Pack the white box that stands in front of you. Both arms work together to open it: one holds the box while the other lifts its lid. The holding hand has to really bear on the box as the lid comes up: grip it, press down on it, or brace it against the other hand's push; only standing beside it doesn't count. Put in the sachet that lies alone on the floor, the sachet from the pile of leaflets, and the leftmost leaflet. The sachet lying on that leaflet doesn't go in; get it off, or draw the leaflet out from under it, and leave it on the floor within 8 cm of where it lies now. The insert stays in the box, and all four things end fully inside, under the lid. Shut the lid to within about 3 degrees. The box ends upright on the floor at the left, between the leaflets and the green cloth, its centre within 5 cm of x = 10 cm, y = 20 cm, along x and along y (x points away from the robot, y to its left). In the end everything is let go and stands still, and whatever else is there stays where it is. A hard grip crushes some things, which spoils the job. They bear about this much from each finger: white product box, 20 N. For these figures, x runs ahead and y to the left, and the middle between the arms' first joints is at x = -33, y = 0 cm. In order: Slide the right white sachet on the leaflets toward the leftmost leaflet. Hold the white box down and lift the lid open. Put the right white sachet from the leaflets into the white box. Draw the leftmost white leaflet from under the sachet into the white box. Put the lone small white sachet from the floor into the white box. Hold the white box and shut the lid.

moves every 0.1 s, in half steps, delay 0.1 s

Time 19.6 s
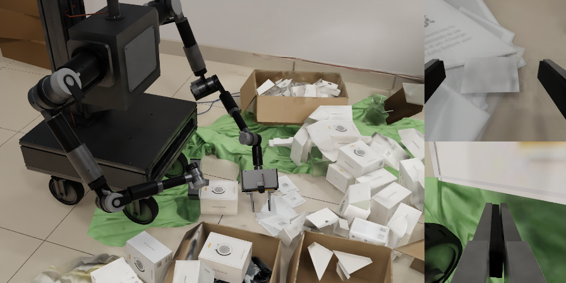C535 R485836650505581559494559420000e413766550 L552845621505573432400501493062e504756742

L502502497
L502502497
L501502496
L501504496
L502504497
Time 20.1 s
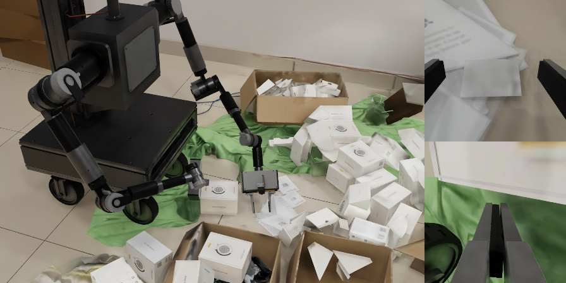C535 R485836650505581559494559420000e413766550 L553846620505573432400501494062e504756741

L502502497
L501502496
L501502496
L501502498
hold
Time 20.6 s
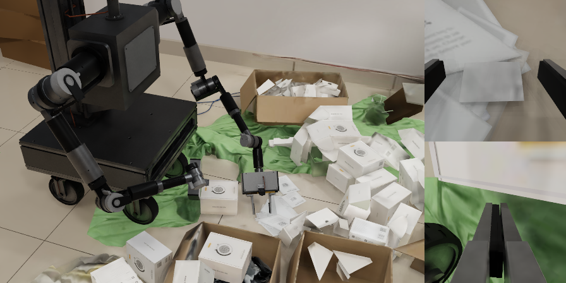C535 R485836650505581559494559420000e413766550 L553846619505573432400501494062e504756739

hold
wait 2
L501502498
L501504498
L500506500
L500506500
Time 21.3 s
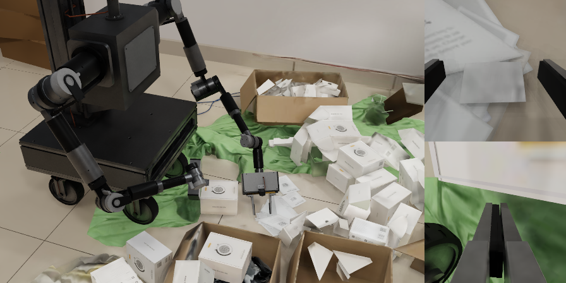C535 R485836650505581559494559420000e413766550 L553847619505573432400501494062e504756739

L501504498
L501504498
L501506498
L500506500500498500500
L500504500
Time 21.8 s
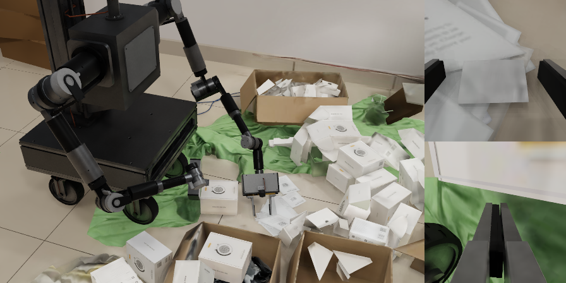C535 R485836650505581559494559420000e413766550 L554848619506573432400501493062e504755737

L501504498
L501506498
hold
hold
hold
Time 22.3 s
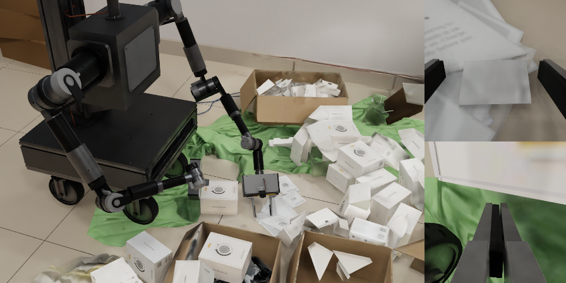C535 R485836650505581559494559420000e413766550 L554849618506572431400502493062e504755737

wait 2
L498500499500500500495
L500502500500500500495
L500502500500500500492
L500500500500500500492
L500500500500500500492
L500500500500500500492
